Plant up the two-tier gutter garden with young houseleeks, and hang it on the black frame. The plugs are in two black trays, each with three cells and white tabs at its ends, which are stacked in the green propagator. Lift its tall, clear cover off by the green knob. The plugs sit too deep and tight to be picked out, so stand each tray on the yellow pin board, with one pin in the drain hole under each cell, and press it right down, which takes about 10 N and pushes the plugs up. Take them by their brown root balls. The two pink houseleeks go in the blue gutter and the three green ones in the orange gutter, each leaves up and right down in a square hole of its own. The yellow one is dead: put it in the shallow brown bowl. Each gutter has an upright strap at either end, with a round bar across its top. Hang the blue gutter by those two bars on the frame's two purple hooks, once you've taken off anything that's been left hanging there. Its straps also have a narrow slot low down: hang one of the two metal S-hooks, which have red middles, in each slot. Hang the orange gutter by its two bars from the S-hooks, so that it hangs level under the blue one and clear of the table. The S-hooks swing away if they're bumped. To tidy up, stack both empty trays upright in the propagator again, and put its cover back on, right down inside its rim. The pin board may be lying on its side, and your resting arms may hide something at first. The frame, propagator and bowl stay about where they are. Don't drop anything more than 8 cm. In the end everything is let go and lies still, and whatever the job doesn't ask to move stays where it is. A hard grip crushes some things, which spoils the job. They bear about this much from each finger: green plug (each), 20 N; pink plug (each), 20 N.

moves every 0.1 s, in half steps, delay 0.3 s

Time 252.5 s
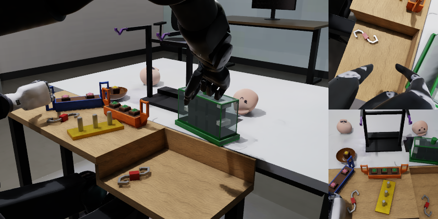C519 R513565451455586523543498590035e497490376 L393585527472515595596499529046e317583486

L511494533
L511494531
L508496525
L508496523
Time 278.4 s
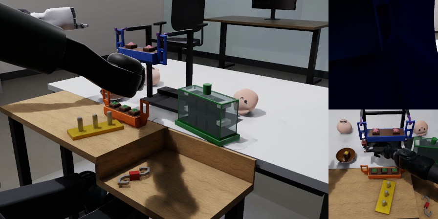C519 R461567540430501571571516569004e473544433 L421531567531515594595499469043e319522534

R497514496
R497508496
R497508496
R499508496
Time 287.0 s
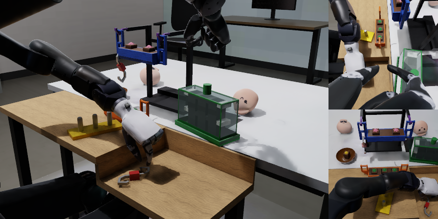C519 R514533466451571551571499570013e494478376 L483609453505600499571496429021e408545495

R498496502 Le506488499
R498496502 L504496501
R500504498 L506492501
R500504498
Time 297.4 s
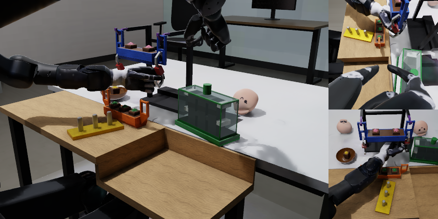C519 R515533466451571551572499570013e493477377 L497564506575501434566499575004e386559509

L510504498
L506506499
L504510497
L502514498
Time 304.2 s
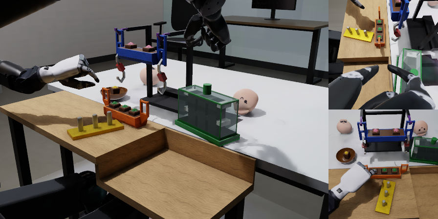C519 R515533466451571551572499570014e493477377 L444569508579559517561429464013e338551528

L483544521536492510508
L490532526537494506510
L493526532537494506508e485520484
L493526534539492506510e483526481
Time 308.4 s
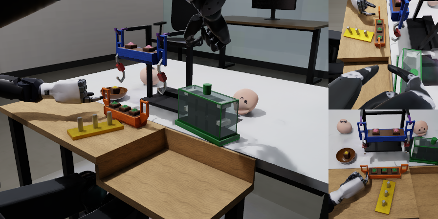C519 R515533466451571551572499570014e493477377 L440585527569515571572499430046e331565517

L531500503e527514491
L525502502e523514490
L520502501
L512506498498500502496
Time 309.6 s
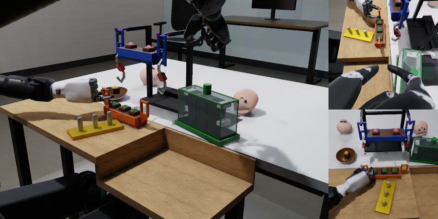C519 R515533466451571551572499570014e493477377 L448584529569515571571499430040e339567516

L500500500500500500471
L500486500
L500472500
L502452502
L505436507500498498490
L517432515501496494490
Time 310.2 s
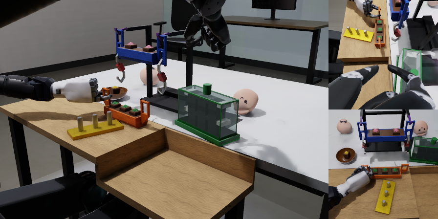C519 R515533466451571551572499570014e493477377 L448584529569516571572500430034e339567517

L527438518501498494490
L527460516
L522472513
L518482511
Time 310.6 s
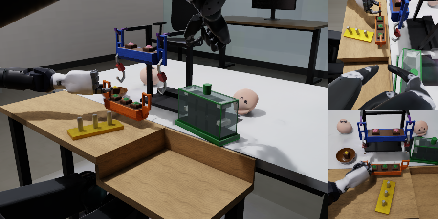C519 R515533466451571551572499570014e493477377 L449577530567517572573502431034e339564519

L517484505
L512484502
L508484501
L504486499
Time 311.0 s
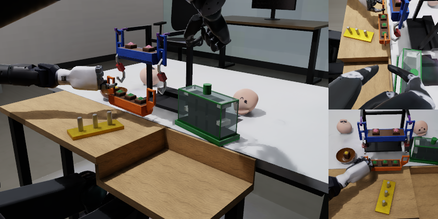C519 R515533466451571551572499570014e493477377 L452575533567517572573502432034e342562521

L504486499
L504486499
L504486499
L502486500
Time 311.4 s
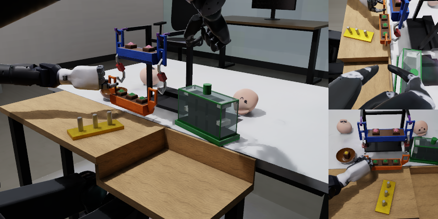C519 R515533466451571551572499570014e493477377 L453575533567517572573502432034e343562521

L502490500
L502494500
hold
hold
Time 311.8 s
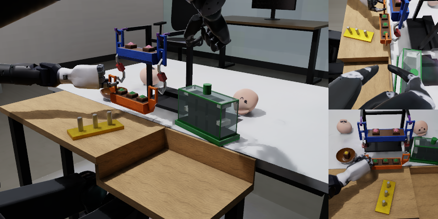C519 R515533466451571551572499570014e493477377 L453574533567516572573501432034e344562521

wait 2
L500496502503500495490
L503494504505500491490
L507498507505500491490
L510506511505500495490
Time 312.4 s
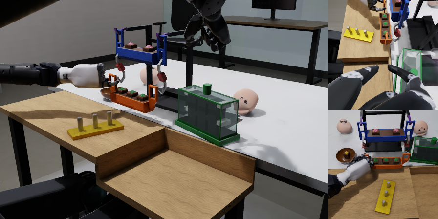C519 R515533466451571551572499570014e493477377 L454573533568515572573500432034e344562521

L512508514
L515504518
L519500517
L519500519
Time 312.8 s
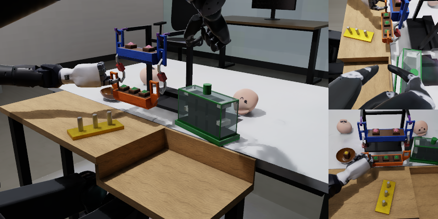C519 R515533466451571551572499570014e493477377 L455572534569510572573497431034e345563520

L517504517
L514508514
L510512509
L507516507
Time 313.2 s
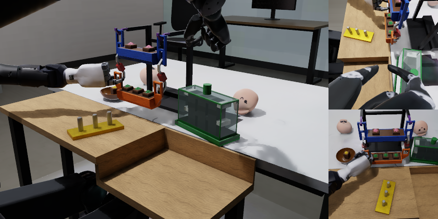C519 R515533466451571551572499570014e493477377 L458572537569509572572498431034e348562520

L505514503
L502514502
L502516498
L502516498
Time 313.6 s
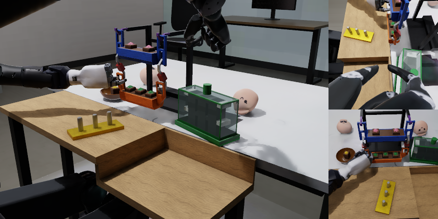C519 R515533466451571551572499570014e493477377 L460574539568509572573497431034e351563520

L500518498
L498518500e502516486
L498516500e500516486
L498518498
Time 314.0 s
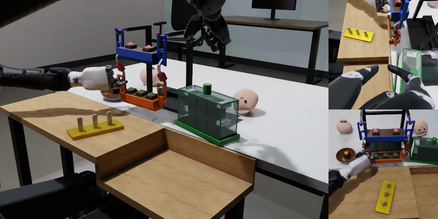C519 R515533466451571551572499570014e493477377 L460575539569509572573497431034e352563519

L497518494
L496514499
L496512499
L498508500
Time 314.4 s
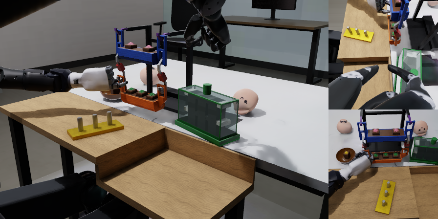C519 R515533466451571551572499570014e493477377 L461576539569508572573497431034e352565518

L498504500
hold
hold
hold
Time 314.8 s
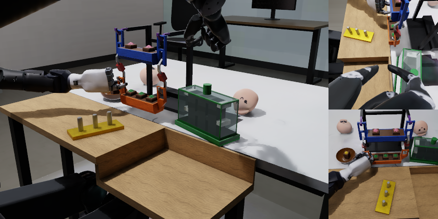C519 R515533466451571551572499570014e493477377 L460577539569509572573498431034e352565518

hold
L500500500500500500518
L500500500500500500518
L500500500500500500515
L500504500500500500505
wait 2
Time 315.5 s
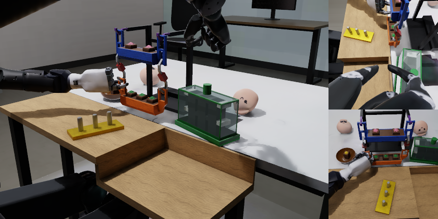C519 R515533466451571551572499570014e493477377 L460577539569509572573498431040e352565518

L500504500
R502500500500500500508 L493500495
R500500500500500500508 L484498490
R500500500500500500517 L475494484
R500500500500500500515 L465500486
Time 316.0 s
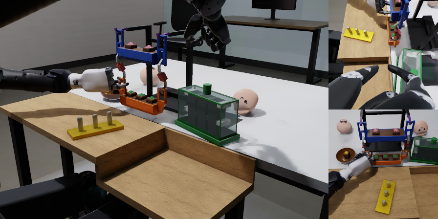C519 R515533466451571551572499570015e493477377 L460577539569508572573497431042e352565518

R500500500500500500520 L459498485
R500500500500500500515 L455496485
R500500500500500500520 L445488487499500504508
R500500500500500500515 L438480490499500504508
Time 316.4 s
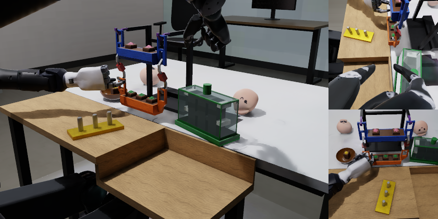C519 R515533466451571551572499570032e493477377 L457574536569507572572496431042e347566518

R500500500500500500521 L429472498500498502515
R500500500500500500516 L427470500500498502512
R500500500500500500509 L441482502501498504507
R500500500500500500509 L448486503501498504512
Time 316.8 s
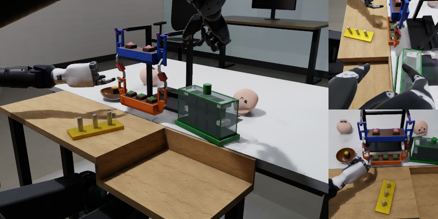C519 R515533466451571551572499570054e493477377 L448569532570507571572497430049e338564519

R500500500500500500509 L454486502499498504512
R500500500500500500506 L458484501499500504508
L464488502
L474494502
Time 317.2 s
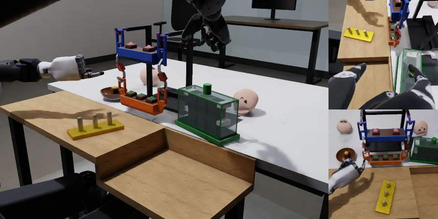C519 R515533466451571551572499570068e493477377 L438564532569507572572497431062e328561520

Re497490505 L478498502500498502507
Re497490505 L482498501498498502507
R499494504 L482496501498498502505
R499492504 L482496501
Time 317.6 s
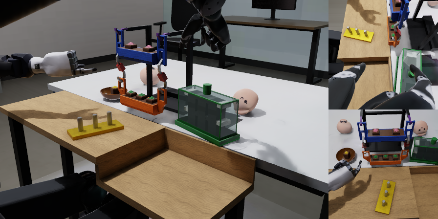C519 R515534466451571551572499570069e493476377 L433561532570507571572498430066e322557521

L482496501
L484498501
L488498500
L492502501
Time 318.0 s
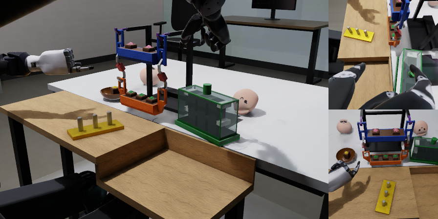C519 R514533466451571551571499570069e493476377 L430559532569507572572497431068e320556521

L494504501
L496504501
L498504500
hold
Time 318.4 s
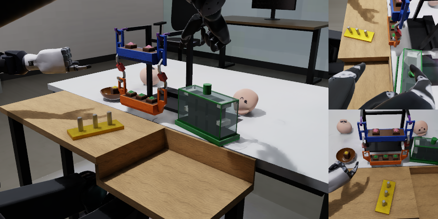C519 R514533466451571551571499570069e493475377 L429558532569507572572498431068e318555521

L498504500
hold
hold
hold
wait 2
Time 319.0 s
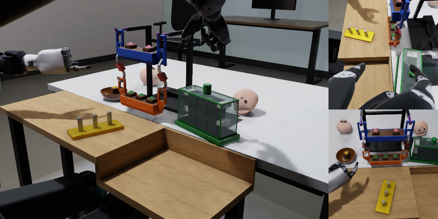C519 R514533466451571551571499570069e493475377 L428559532569508572572498431068e318555521

hold
hold
hold
hold
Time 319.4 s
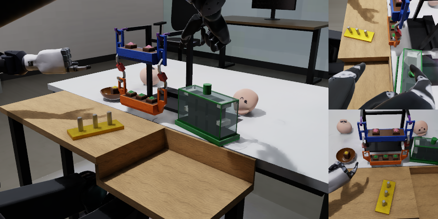C519 R514533466451571551571499570069e493475377 L428559532569508572572498431068e318555521

hold
hold
hold
hold
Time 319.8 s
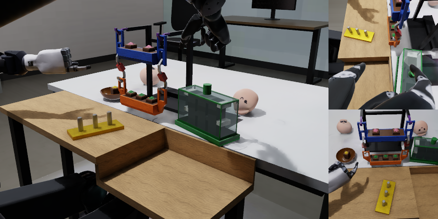C519 R514533466451571551571499570069e493475377 L428559532569508572572498431069e318555521

hold
hold
hold
hold
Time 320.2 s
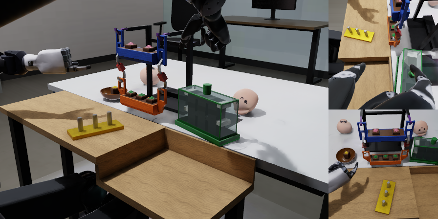C519 R514533466451571551571499570069e493475377 L428559532569508572572498431069e318555521

done
